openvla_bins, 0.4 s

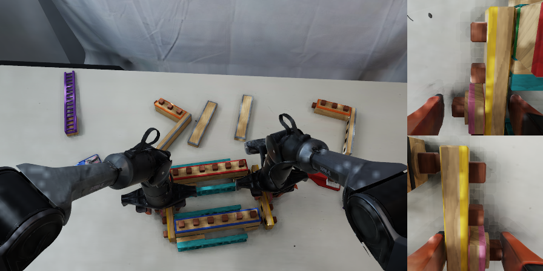R 155 139 787, 0 56 83, 99 -12 8, 42. L -97 170 767, 0 54 84, 99 -12 7, 56. Camera 758, 0 -55 -83

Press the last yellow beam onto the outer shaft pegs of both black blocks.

128 128 128 128 128 128 0 128 128 127 128 128 128 134
